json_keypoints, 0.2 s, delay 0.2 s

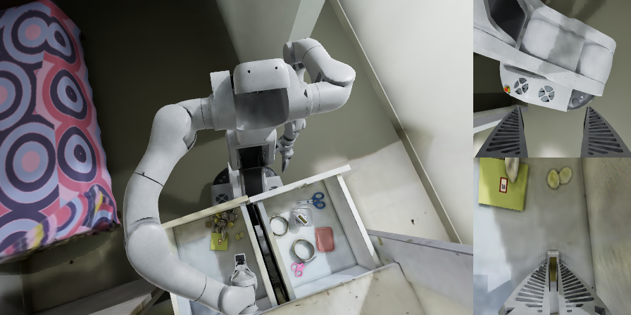R 291 -118 15, 11 -1 -99, 2 100 -1, 13. L -214 184 -268, 37 -15 -92, -90 -31 -31, 119. Base. Camera 20 -102 1055, -23 3 -97, 14 99 0
{"right": {"points": [276.9, -116.7, 134.0, 290.2, -134.5, 14.9, 290.9, -101.1, 14.7]}, "left": {"points": [-258.5, 201.9, -158.3, -276.3, 163.2, -290.1, -151.7, 205.6, -246.5]}, "base": [0.0, 0.0, 0.000]}

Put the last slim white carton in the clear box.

{"right": {"points": [275.7, -118.3, 143.3, 288.9, -130.3, 24.2, 289.4, -110.3, 23.9]}, "left": {"points": [-258.7, 202.1, -158.2, -276.6, 163.3, -290.1, -151.9, 205.6, -246.5]}, "base": [-0.1, -0.2, 0.000]}
